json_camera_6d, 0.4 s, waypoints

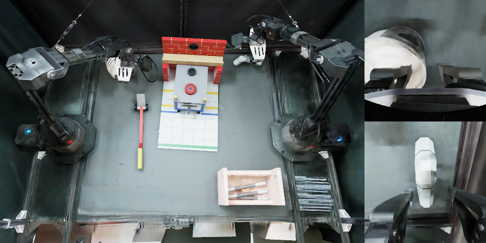R 315 -292 1078, -4 31 95, 0 -95 31, 55. L -272 -196 1040, -27 33 90, 7 94 -33, 43. Camera 965, 1 -33 -95
{"right": {"position": [0.315, -0.292, 1.078], "rotation": [-0.999, -0.016, -0.038, 0.003, -0.949, 0.315], "gripper": 0.055}, "left": {"position": [-0.272, -0.196, 1.040], "rotation": [0.959, 0.025, 0.282, 0.071, 0.943, -0.326], "gripper": 0.043}}

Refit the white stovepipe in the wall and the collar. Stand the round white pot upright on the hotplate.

{"right": {"position": [0.313, -0.284, 1.080], "rotation": [-0.999, -0.010, -0.039, -0.003, -0.945, 0.326], "gripper": 0.056}, "left": {"position": [-0.263, -0.192, 1.036], "rotation": [0.963, 0.051, 0.264, 0.039, 0.945, -0.325], "gripper": 0.042}}
